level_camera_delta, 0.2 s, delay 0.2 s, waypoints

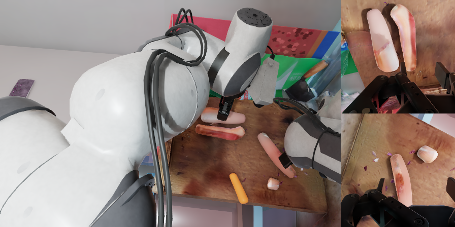R 359 710 277, 0 100 0, -95 0 -31, 87. L 160 683 426, -1 100 -1, -33 -1 -94, 47. Camera 882, 0 85 52, 100 0 0

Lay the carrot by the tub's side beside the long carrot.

R499514522500498500501 L462445506501527501501
